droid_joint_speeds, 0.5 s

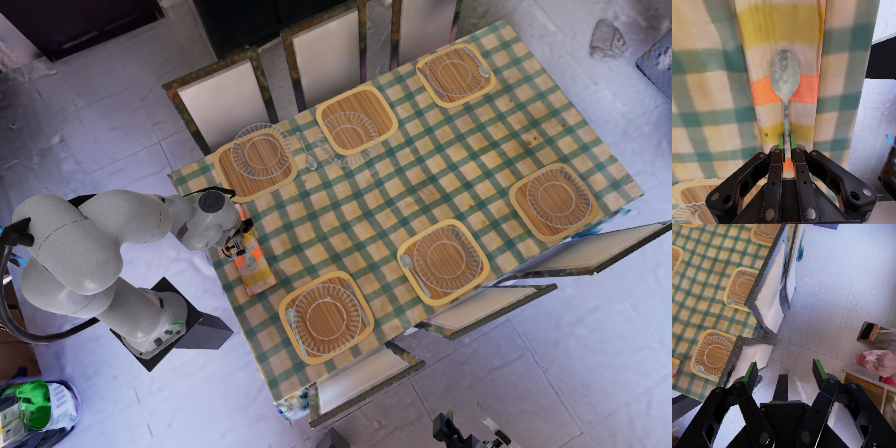R joints -2 -62 -8 -159 -3 125 -7, 354 -440 401, 48 1 -88, 2 -100 -1, 88. L joints 9 2 -8 -165 3 167 111, 346 386 29, -1 0 -100, -92 38 1, 12. Camera 282 -116 1412, 22 19 -96, 67 -75 0

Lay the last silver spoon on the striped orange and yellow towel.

[0.00, 0.00, 0.00, 0.00, 0.00, 0.00, 0.00, 0.00, -0.02, 0.00, 0.02, 0.00, 0.00, 0.00, 0.00, 1.00]
